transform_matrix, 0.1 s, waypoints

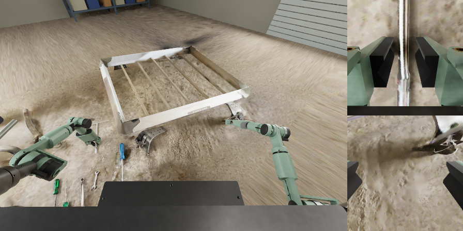R 724 -424 212, 72 2 -69, -2 -100 -5, 75. L 665 573 18, 17 6 -98, 31 -95 0, 22. Base. Camera 105 -1 957, 67 -1 -74, -1 -100 1
right matrix: 0.690 -0.020 0.724 0.724 -0.049 -0.999 0.019 -0.424 0.722 -0.049 -0.690 0.212; gripper: 0.075
left matrix: 0.934 0.315 0.166 0.665 0.310 -0.949 0.055 0.573 0.175 0.000 -0.985 0.018; gripper: 0.022
base: 0.000 0.000 0.000

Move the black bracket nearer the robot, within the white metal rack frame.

right matrix: 0.689 -0.019 0.724 0.722 -0.049 -0.999 0.020 -0.417 0.723 -0.049 -0.689 0.212; gripper: 0.072
left matrix: 0.934 0.320 0.161 0.667 0.315 -0.947 0.057 0.569 0.171 -0.003 -0.985 0.025; gripper: 0.024
base: 0.000 0.000 -0.001
